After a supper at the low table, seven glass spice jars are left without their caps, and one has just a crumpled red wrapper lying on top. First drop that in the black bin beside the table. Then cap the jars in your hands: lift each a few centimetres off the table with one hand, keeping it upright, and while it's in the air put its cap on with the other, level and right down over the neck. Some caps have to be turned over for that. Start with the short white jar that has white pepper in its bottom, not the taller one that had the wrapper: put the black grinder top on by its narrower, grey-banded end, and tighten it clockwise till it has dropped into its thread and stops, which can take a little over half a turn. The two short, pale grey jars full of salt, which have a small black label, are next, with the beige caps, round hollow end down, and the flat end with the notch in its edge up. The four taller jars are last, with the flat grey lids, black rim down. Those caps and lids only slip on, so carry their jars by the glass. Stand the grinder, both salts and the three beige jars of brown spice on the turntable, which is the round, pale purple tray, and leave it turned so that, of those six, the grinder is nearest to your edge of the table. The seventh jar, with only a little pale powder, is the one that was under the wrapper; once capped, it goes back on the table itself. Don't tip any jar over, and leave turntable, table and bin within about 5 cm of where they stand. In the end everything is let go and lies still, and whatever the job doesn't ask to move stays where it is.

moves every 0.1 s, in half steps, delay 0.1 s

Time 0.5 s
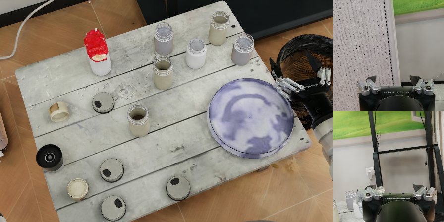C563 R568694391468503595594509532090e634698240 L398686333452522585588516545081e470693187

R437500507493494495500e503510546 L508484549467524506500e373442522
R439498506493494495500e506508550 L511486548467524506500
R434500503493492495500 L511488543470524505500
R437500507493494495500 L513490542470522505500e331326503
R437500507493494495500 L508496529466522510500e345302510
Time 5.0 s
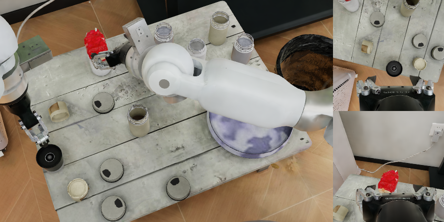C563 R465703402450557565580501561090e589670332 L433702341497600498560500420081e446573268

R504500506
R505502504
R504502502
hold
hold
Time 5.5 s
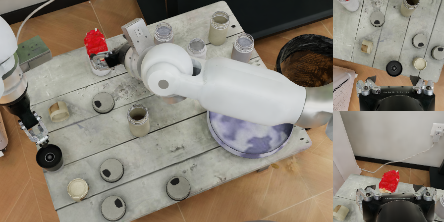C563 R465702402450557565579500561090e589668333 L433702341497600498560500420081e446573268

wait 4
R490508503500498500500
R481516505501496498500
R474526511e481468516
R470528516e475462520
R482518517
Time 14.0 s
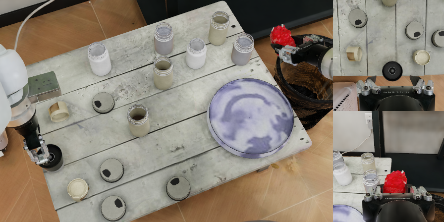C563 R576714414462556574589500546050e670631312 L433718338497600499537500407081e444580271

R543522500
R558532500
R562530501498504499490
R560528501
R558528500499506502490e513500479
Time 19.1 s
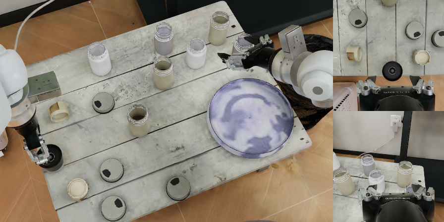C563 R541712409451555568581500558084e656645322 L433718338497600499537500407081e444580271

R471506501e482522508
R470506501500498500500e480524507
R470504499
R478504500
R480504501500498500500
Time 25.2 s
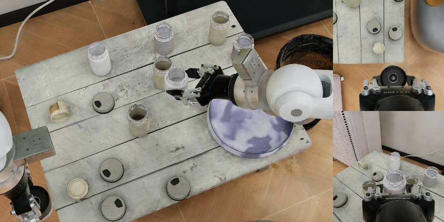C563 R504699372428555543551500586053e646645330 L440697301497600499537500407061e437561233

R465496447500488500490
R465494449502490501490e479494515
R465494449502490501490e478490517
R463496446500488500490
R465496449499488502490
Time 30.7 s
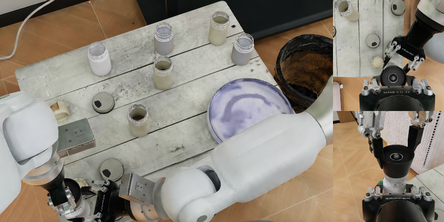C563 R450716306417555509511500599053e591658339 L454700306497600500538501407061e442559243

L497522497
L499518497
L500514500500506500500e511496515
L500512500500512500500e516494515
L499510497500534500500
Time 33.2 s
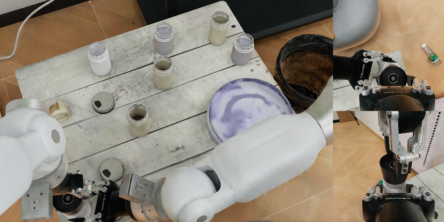C563 R451717306418556510511500599053e591658339 L454706305499600503401499485061e439562243

R497496501 L501504503503524499500e507494505
R498496499 L503504499501550498500e498502499
R498496499 L501502498498568499500
L503504499498572499500
L506504502500572500500e493508497
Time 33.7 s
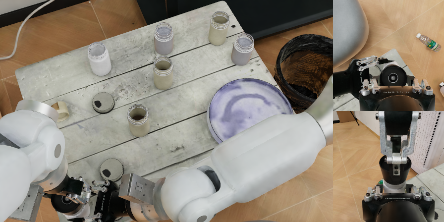C563 R450716306417555509511500599053e591658339 L454706305500600504403499524061e439562243

L506504500500574500500e517486511
L503502499500578500500
L502502496498578499500
R502504501 L500502496498578499500e532476522
R503506503 L501502498500580500500e532476522
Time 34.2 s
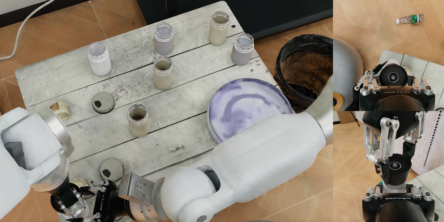C563 R450715306417555509511500599053e591658339 L454707305502600503443499582061e440561244

R503506503 L496500498499580502500
R504504502 L496500498499578502500
R504504502 L498500499500578500500
R502504501 L500500500500544500500
L499500502500510500500
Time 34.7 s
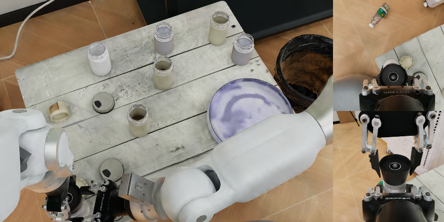C563 R450716306417555509511500599053e591658339 L454707305503600501508499600061e446558248

hold
hold
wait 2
L499500502500500500520
L499500502500500500520
L501486498500500500515
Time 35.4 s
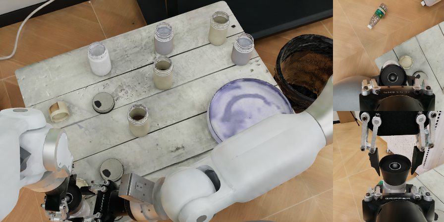C563 R450716306417555509511500599053e591658339 L454707305503600501510499599076e446557247

L502474496500502500505
L502452501
L503440499
L492438499504494500500
L483442495507488499500
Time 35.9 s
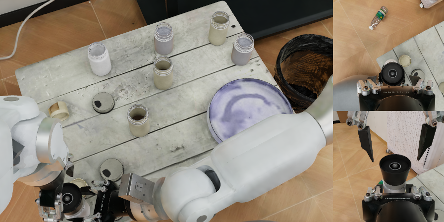C563 R450716306417555509511500599053e592658339 L454697305502600501510499599080e448553241

R520484510 L469464485512482496500
R540470518 L461486484517478496500
R551456527502502501490 L465500479512478496500
R554450526 L473500482510482497500
R554450526499504502490 L475498488510484497500e473518444
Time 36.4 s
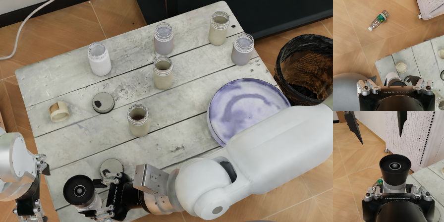C563 R458711310418556510512500599053e599654341 L446691302504599512494488599080e445552226

R536464519 L483498489507488499500e471522454
R536464519 L487500490508488497500
R547460521 L480498490510486497500
R557452530502504501490 L473500487510484497500
R536466519e539462505 L485500490505490498500e476528453
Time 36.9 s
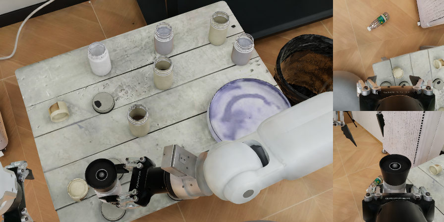C563 R470703315418556511514500599053e613648342 L440690300503598520482481596080e440556215

R531472515501504503490e533466503 L496500494503468493500e472532463
R540476518 L506498502502442486500
R552488526500506500490 L504496502501418481500
R552498526500508500490 L502498501500404478500
R553508524500508500490 L504498500500402478500
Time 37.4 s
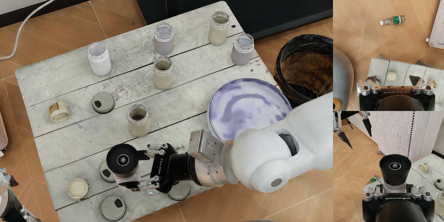C563 R481698321418555515519500598053e626641341 L439690299502597524428485568080e435562208

R554512522 L504496502500402478500
R554514520500504500490 L506496502500404478500e508488507
R555514524 L500498500500400478500e538446533
R554514522500504500490 L493500495498390478500e554428548
R555514524500506500490 L492502488495382476500e557432551
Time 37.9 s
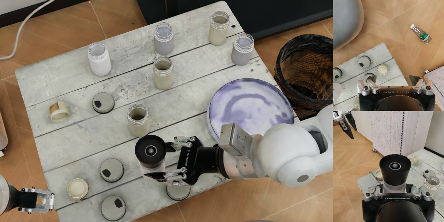C563 R494701327419555519522500598053e640638336 L441689302502596527400504494080e435562208

R554514520 L490502487493374475500e552442547
R554516522498504499490 L490502487493370474500e541458538
R553514524498506499490 L490502487495368474500e528472527
R553514524e553496461 L492502488496370472500e514488514
R554514522500504500490e551496458 L494502487496376472500
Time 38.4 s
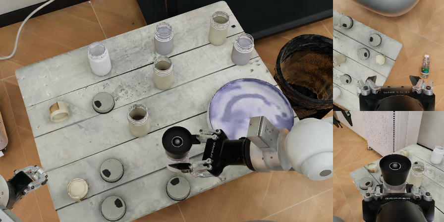C563 R506704332419555521525501597053e651635329 L440688302498597525443520420080e442554214

R554512526500506500490 L495502491495388474500
R552510526500506500490 L495500496497414481500e476522486
R553512524 L498498499499432487500e467532476
R554516522500506500490 L507498514502462484500
R556516527500506500490 L507498525503486482500
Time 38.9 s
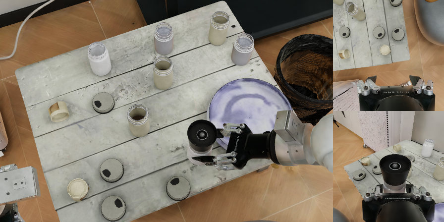C563 R519707338420555523528500596053e662633320 L439688300498598521525521405080e439557213

R555518524498506499490 L507500537505490476500
R555516529500506500490 L507502546506488470500e450558495
R554516526 L506502550507488466500e448566496
R556516527501506498490 L505500552509486467500
R556516527501506498490 L503500551506486468500
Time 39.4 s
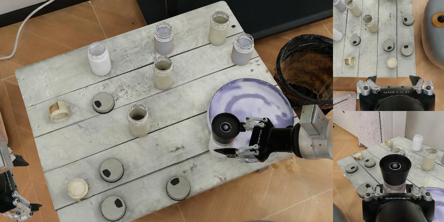C563 R533711344421555527532500595053e671628311 L442688311521594527541517410080e429569213

R553514524500506500490 L506500550506488468500
R554518526 L502502548506488468500
R553518524498504499490 L502502544506488470500
R534512516 L498504525505492483500
R524516514 L500502522503494486500e485530505
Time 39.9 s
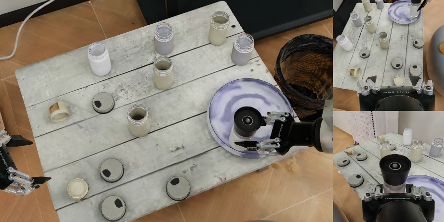C563 R545715350422556529535501594053e675625305 L443688322541585535553509416080e423578218

R520520510500502500490 L507500526503494482500
R520520508 L502500520503494486500
R511518505 L500502515502496490500
R504518502 L504500517503496488500
R503520499 L501502513502496490500
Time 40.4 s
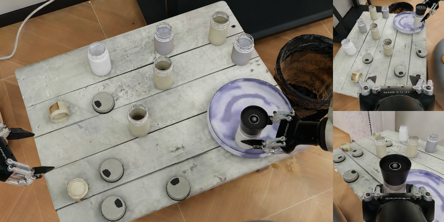C563 R547718351422556529536501593053e675625304 L444688327548579538557505418080e421583219

R500516500 L502500512501496492500
R499516502 L504500512501498492500
R500512500 L503500510503498493500
R501514498e501512498 L501502509503498493500
R500514500e500514500 L502500512501496492500
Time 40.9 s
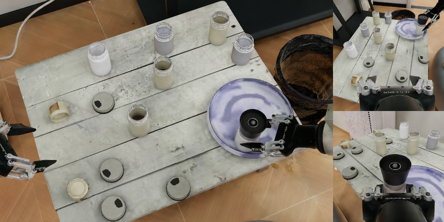C563 R548722351422556529536501593053e674626306 L445688330552575541559502420080e420585221

R499506502 L501500507
hold
hold
hold
R500502500500500500514 L500510506501492498486
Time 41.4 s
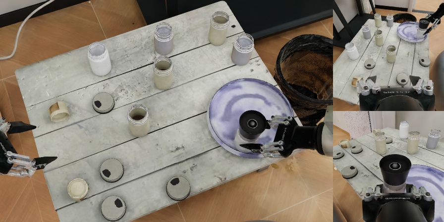C563 R547723351422556529536501593053e675628305 L445688331554573542561501421080e419586222

R500502500500500500511 L497520514501484498486
R515492495500500500509 L498532521500474500490
R528478490 L497540524498466499500
R543462485 L502542522499466497500
R549450481 L501542520498468499500
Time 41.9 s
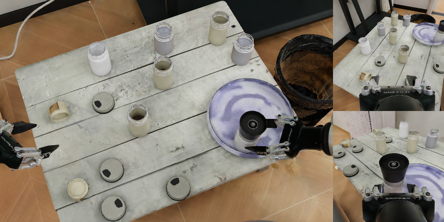C563 R551721349422556529536501593062e677625302 L442694338543573553577502436067e419588221

R538460487 L504530512498478499500
R520450493 L506522513501482498500e492522493
R509432495 L500524517501478498500e491526494
R507420499 L501528518499476497500
R494422510499498502500 L503528519500478500500
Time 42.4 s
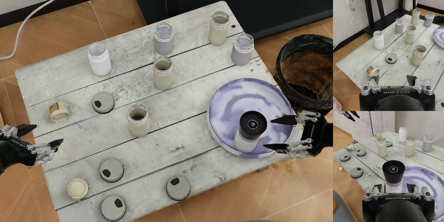C563 R559707346422556529536502593062e682617290 L440702343529573562590501457067e417592221

R481426520496494500500 L503530519500478500500
R475424529497490501500 L504530517499478497500
R468444537495488502500 L502536522498472499500
R464464546490486503500 L499540528500466500500
R460480551488484502500 L506542528500466500500e497530540
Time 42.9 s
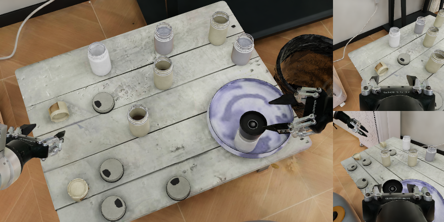C563 R552694352420558517527510596062e681618292 L438709350511573568598501482067e417596227

R461486553488486502500 L504544528498466499500e497534544
R460490551488486502500 L505542530499466497500
R460492551489486500500 L505540530501466498500
R460492551489486500500 L502536527500470500500
R460490551488484502500e448536570 L502532522500474500500
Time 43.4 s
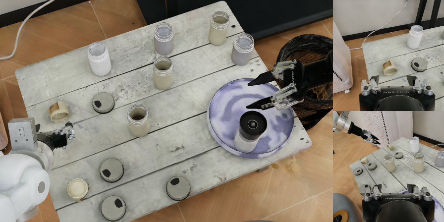C563 R543692362419558499513521597062e671626309 L436720357490573567599501514067e418603239

R460492551488486502500e442536567 L500526522500480500500
R460492551488488502500 L500524517500482500500
R462494547487486501500 L496516516502484501500e505526524
R463492548488486502500 L499514513500488500500e503524519
R476498533494492500500 L499510508501492498500
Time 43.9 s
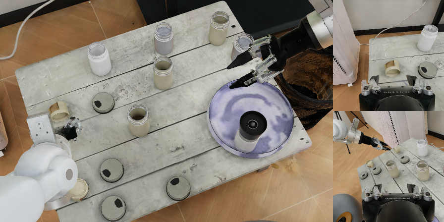C563 R534690371419556482501531595062e659631324 L435725360480573565596501528067e420607248

R481500527494494500500 L501506509502494501500
R481498525492492499500 L498506506500492500500
R485500522494494500500e465486529 L502506505
R486500518496496500500e469484524 L498500504
R491502516496496498500
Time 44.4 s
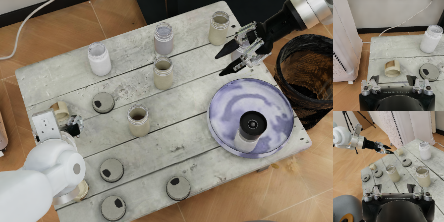C563 R529689378421555473494537593062e647632333 L435726362477573564594501533067e420610251

R488500514496496498500
R490500513498496499500
R491500511498496499500
R492500510497496501500
R492500510497496501500e476484516
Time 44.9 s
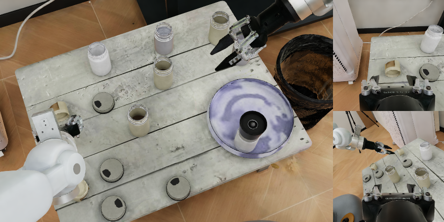C563 R526689380422554469490539591062e642631337 L435726362477573564594501533067e420610251

R491502511496498498500e474482515
R497502507
hold
hold
hold
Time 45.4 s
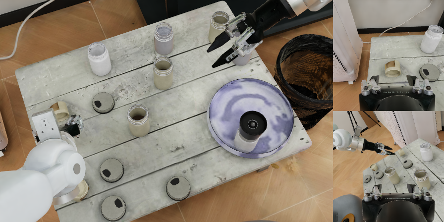C563 R525689382422554467490541591062e638629339 L435726362477573564594501533067e421610251

L497506507
L496514516
L494520526502498501500
L494524530
L497516518
L496514516
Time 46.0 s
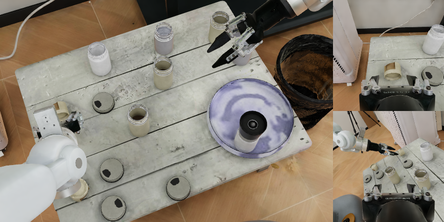C563 R525689382422554467490541591062e638629339 L434730366476573564594501534067e422613255

L495516517
L497514514
L495510511
L499510513
L500510511
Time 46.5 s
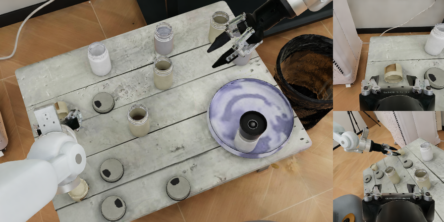C563 R525689382422554467490541591062e638629339 L433733369476573564594501534067e423615258

L498510510
L497510512
L499506508
L500506506
L500508506
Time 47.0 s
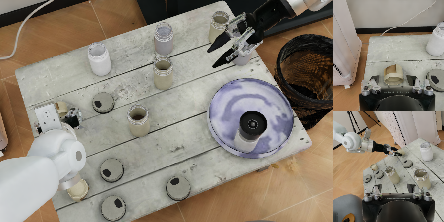C563 R525689382422554467490541591062e638629339 L432735371476572564594501535067e424616260

L502506505
L503504503
hold
hold
hold
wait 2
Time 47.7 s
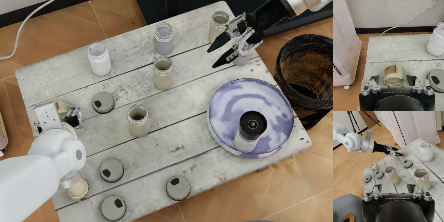C563 R525689382422554467490541591062e638629339 L432736372476573564594501534067e424617260

hold
hold
L500500500500500500460
L500498500500500500460
L500498500500500500460
L500498500500500500460
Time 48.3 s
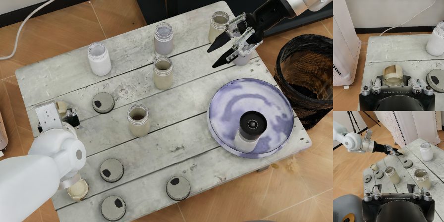C563 R525689382422554467490541591062e638629339 L432736372476573564594501534046e424616260

L500484500500500500460
L500470500500500500460
L523446503505504504490
L550430505510508506490
L581428507517512507490
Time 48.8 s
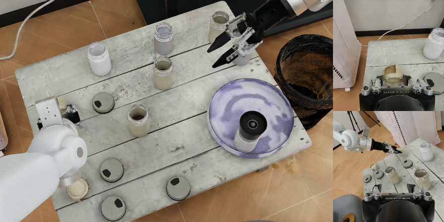C563 R525689382422554467490541591062e638629339 L435728372476571566594502533046e424614259

L592432507520514510490e498498495
L602438505520516510490e499506502
L606436504520516508490
L595444504519514508490
L591448505517514507490
